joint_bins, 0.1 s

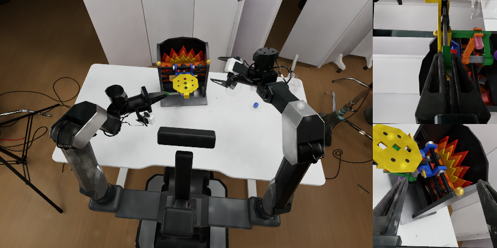R joints 18 108 -86 0 43 -48, 411 -88 325, 46 84 -28, 80 -26 54, 75. L joints -16 105 -30 -74 -46 88, 341 109 242, 47 -88 -1, -3 0 -100, 8. Camera -163 -15 902, 50 3 -87, 8 -100 1

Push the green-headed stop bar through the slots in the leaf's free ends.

128 128 128 128 128 128 206 127 129 127 128 129 128 0
